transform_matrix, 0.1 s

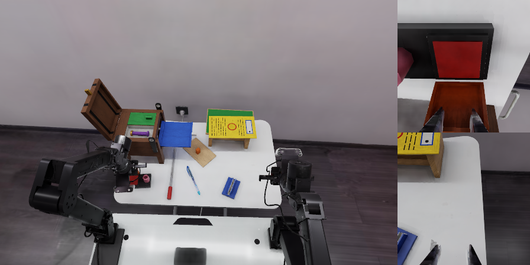R 200 -306 229, 74 -1 -68, -1 -100 0, 22. L 257 277 73, 24 2 -97, -9 100 0, 23. Camera -185 -49 1007, 57 4 -82, 3 -100 -2
right matrix: 0.675 -0.008 0.737 0.200 -0.002 -1.000 -0.009 -0.306 0.737 0.004 -0.675 0.229; gripper: 0.022
left matrix: -0.966 -0.086 0.243 0.257 -0.084 0.996 0.018 0.277 -0.244 -0.003 -0.970 0.073; gripper: 0.023

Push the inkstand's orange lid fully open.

right matrix: 0.677 -0.007 0.736 0.200 -0.002 -1.000 -0.007 -0.306 0.736 0.003 -0.677 0.229; gripper: 0.023
left matrix: -0.963 -0.092 0.253 0.264 -0.090 0.996 0.019 0.278 -0.253 -0.004 -0.967 0.074; gripper: 0.024
